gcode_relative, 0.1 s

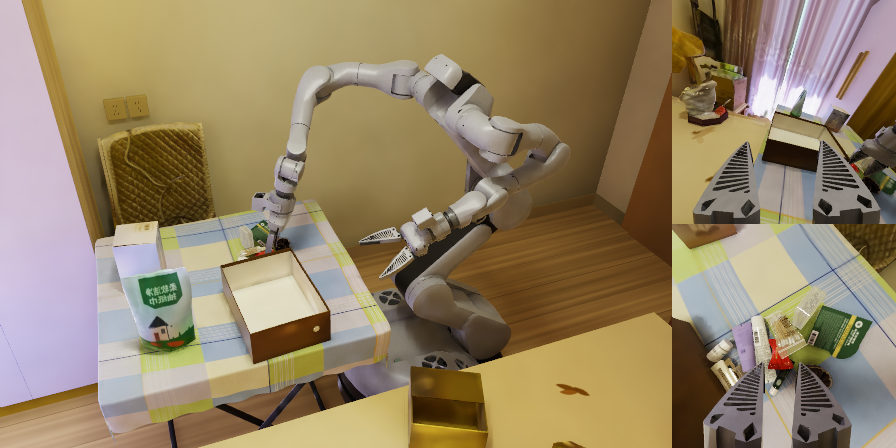R 546 -156 47, 19 -13 -97, -56 -83 0, 57. L 345 247 237, 94 -3 -34, 8 -95 30, 119. Camera 910 1480 1286, -29 -77 -56, -94 35 0

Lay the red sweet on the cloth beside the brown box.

T1 G91 G1 X0.5 Y-0.3 Z-2.0
